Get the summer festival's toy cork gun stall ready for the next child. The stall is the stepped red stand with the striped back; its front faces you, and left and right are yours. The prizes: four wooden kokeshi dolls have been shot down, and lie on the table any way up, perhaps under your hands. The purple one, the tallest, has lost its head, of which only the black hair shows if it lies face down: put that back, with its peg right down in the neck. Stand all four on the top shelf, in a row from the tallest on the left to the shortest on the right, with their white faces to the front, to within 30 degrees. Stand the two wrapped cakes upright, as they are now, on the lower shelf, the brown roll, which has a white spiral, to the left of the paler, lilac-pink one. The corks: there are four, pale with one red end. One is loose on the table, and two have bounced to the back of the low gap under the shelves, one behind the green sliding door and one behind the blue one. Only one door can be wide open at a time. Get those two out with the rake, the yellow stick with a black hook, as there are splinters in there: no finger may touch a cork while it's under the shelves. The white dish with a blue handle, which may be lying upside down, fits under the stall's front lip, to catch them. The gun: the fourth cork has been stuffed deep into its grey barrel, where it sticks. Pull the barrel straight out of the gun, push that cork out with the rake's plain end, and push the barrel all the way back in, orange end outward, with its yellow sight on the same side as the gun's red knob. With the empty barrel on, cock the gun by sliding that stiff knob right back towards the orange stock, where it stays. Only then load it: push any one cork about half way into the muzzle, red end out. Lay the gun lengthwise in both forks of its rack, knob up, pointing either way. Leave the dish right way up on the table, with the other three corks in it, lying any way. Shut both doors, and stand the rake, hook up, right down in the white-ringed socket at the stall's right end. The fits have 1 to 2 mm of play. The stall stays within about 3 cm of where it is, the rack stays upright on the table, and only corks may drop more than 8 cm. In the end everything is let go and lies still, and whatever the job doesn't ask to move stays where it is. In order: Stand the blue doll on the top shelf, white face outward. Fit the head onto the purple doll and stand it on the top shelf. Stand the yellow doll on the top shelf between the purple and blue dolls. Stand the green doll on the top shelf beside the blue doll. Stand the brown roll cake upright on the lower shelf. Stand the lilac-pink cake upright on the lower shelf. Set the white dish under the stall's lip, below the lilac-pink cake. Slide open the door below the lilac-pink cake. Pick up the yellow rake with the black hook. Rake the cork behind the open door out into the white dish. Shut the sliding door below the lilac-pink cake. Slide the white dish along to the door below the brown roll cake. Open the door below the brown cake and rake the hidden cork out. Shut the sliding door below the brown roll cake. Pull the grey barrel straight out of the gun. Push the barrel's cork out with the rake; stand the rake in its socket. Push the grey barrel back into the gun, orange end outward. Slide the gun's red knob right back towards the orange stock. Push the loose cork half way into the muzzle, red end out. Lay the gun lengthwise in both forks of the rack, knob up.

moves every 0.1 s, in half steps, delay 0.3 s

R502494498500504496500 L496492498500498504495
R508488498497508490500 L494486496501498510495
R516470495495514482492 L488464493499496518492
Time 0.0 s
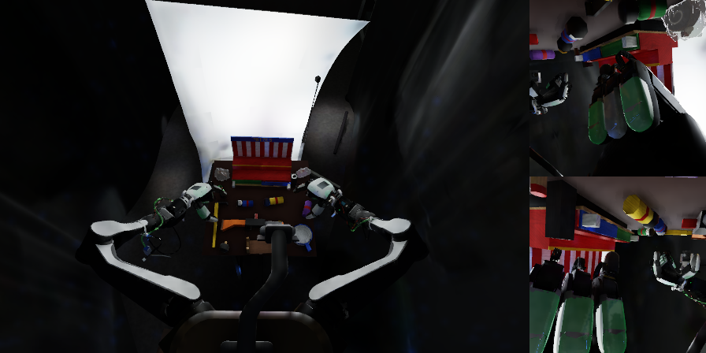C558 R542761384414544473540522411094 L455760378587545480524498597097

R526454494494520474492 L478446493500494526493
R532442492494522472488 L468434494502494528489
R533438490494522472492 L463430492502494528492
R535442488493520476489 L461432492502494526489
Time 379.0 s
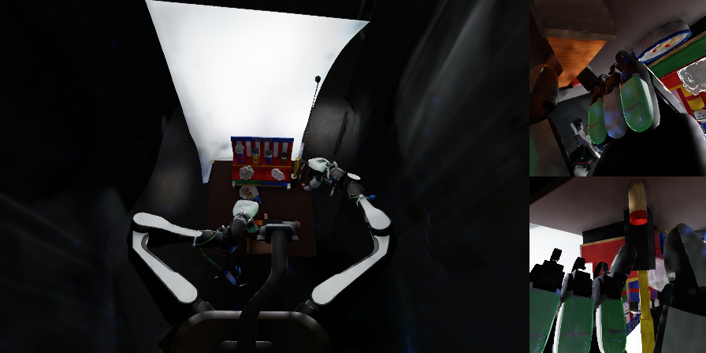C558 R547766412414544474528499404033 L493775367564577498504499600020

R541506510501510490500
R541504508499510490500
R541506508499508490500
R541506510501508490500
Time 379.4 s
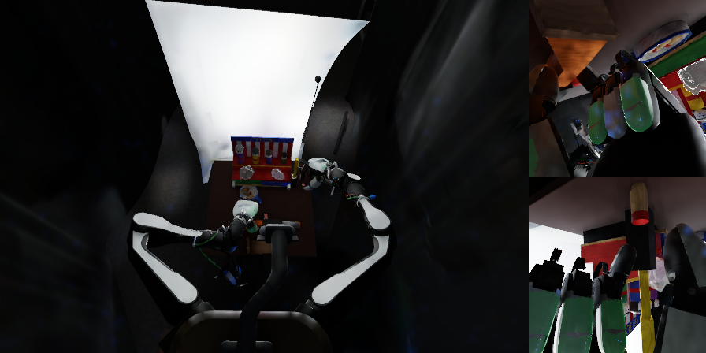C558 R547766412414544474528499404033 L493775367564577498504499600020

R541506510501508490500
R541506510501510490500
R543506509501510490500
R541506510499510490500
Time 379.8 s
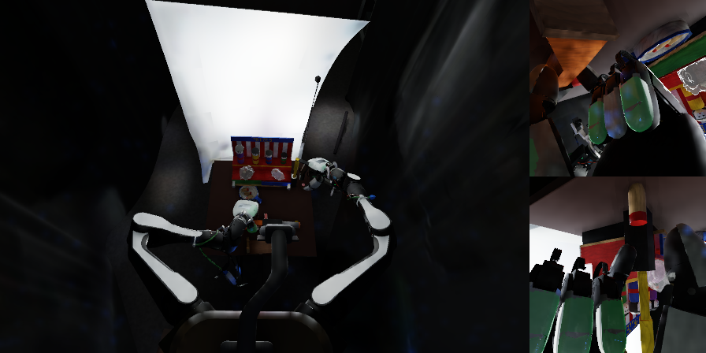C558 R547766412414544474528499404033 L493775367564577498504499600020

R541506508499508490500
R543506509501508488500
R541506510501510490500
R541506510501510490500
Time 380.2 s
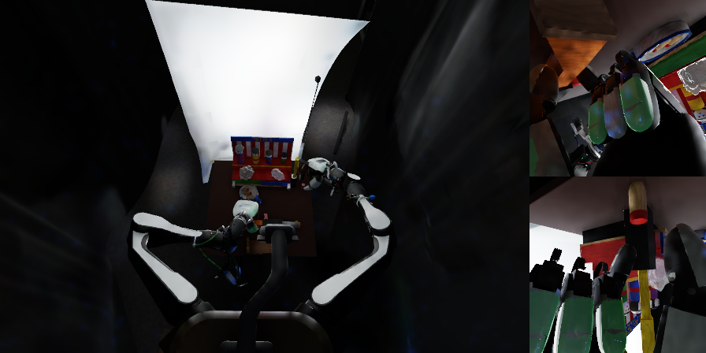C558 R546766412414544474528499404033 L493775367564577498504499600020

R541504510501510490500
R541506508499508490500
R541506508499508490500
R543506509501508490500
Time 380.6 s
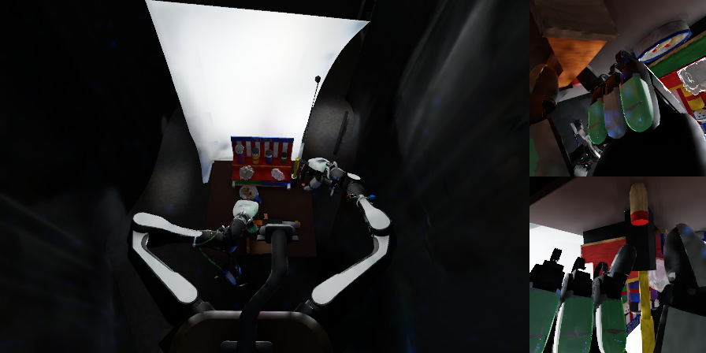C558 R547766412414545474528499404033 L493775367564577498504499600020

R543506511501510490500
R543506509501510490500
R541506510501510490500
R541504510501508490500
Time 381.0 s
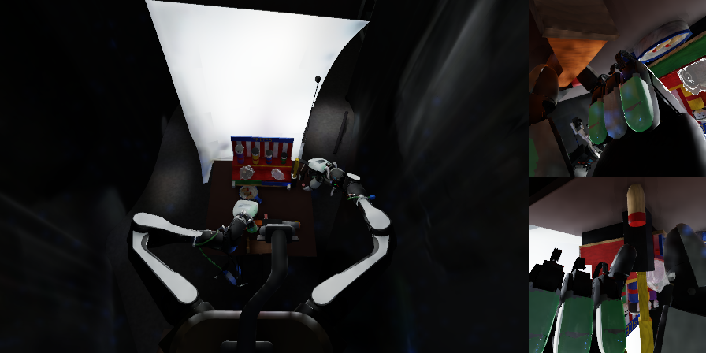C558 R547766412414544474529499404033 L493775367564577498504499600020

R541506510501508490500
R541506510499510490500
R541510510499510490500 L500478500
R541514512501508490500 L500458502
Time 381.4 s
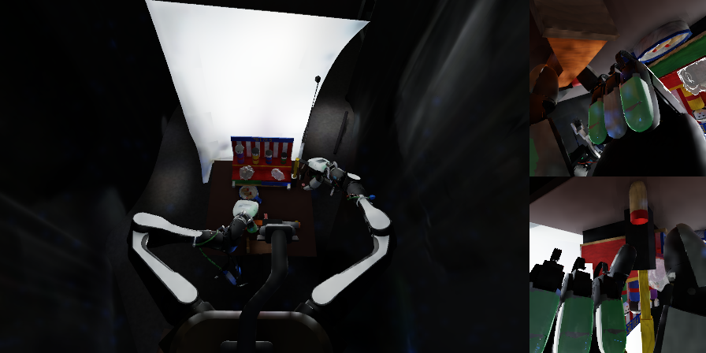C558 R547766412414544474528499404033 L493775367564577498504499600020

R541512512501508490500 L502460504
R539520510501508490500 L501454514506498496490
R537524512502506492500 L497456512
R537526512500506492500 L499454510
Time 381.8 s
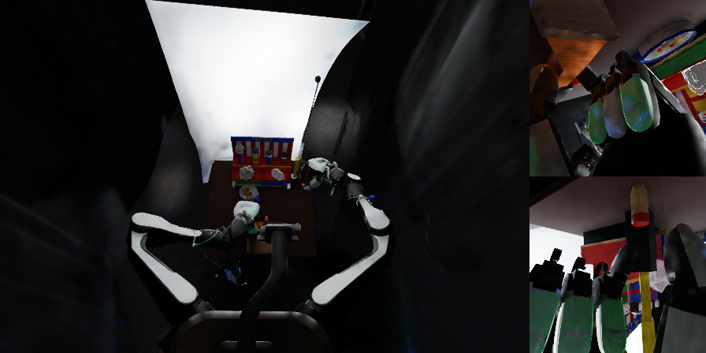C558 R547767413414544474528499404033 L494773365563577494506503600020

R537522512499508490500 L499462512506498498490
R535522512501508490500 L499476512
R537522510502506492500 L497486510
R539524510500506492500 L496490508
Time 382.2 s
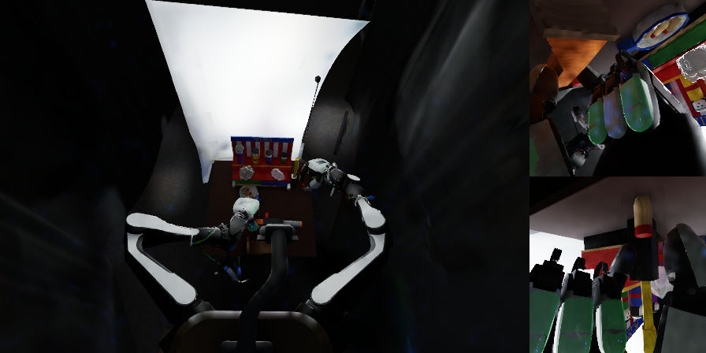C558 R547769413414544474529500404033 L494768365564577494505503600020

R539520510499508490500 L498490508
R537520510501508490500 L499490510
R537522510501508490500 L499490510
R539522508499508490500 L499490510
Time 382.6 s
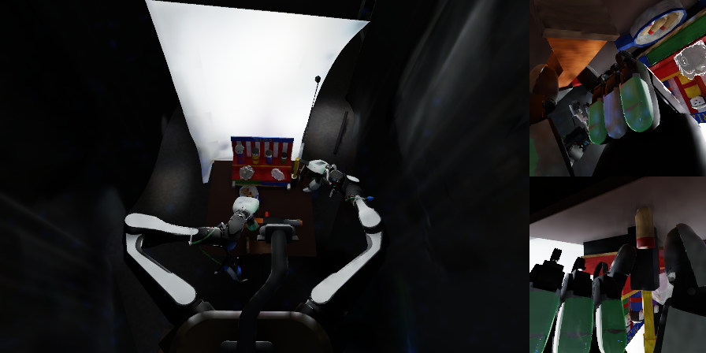C558 R547772413414543473530500405033 L494766365564576495505503600020

R539516508499508490467 L499490510
R539510510501508490467 L499490510
R541506510501508490481 L498492508
R541506510499508490489 L498494504
